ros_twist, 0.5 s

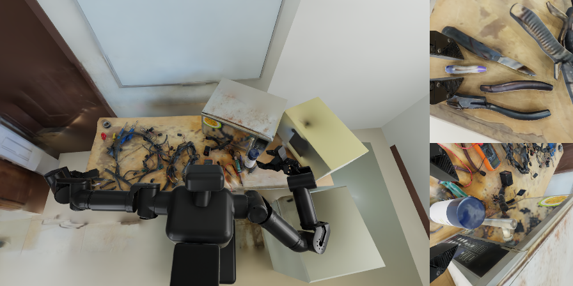R 352 -329 216, 54 54 -64, 71 -71 0, 91. L 172 761 14, 9 3 -100, -92 -37 -9, 27. Camera -163 -43 1329, 47 0 -88, 5 -100 2

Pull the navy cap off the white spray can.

right_twist: {linear: {x: 0.012, y: 0.012, z: -0.013}, angular: {x: 0.00, y: 0.00, z: 0.00}}
right_gripper: {position: 0.091}
left_twist: {linear: {x: -0.005, y: 0.001, z: 0.031}, angular: {x: 0.00, y: 0.01, z: 0.00}}
left_gripper: {position: 0.028}
